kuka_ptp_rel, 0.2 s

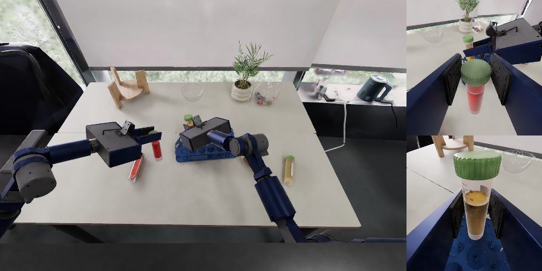R joints -75 111 73 -81 1 44 -19, 646 54 109, 73 47 -50, 54 -84 -1, 27. L joints -92 -68 125 -135 -22 57 -8, 529 159 198, 60 -68 -42, -70 -70 13, 33. Torso joints 532. Base. Head 0 50. Camera 119 -1 663, 65 0 -76, 0 -100 -1

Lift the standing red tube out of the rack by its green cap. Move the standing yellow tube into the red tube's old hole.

R: PTP_REL {A1 -2.72, A2 -2.73, A3 -1.68, A4 -0.44, A5 3.56, A6 -6.29, A7 -1.05}
R: GRIP(21.4)
L: GRIP(27.8)
